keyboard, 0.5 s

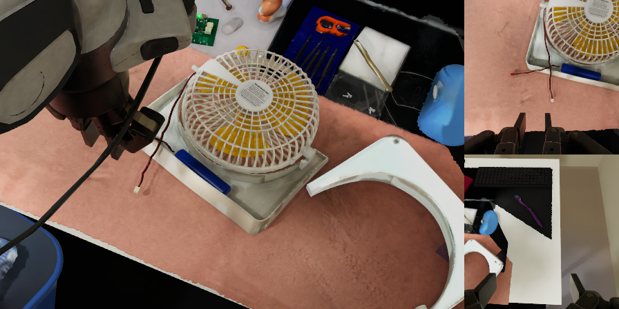R 463 336 211, 17 88 44, 93 0 -36, 88. L -94 621 398, 4 99 12, 90 2 -44, 26. Camera 737, 5 85 53, 100 -5 0

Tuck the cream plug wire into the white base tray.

L> d6 f10 s2 k1 j1 x1
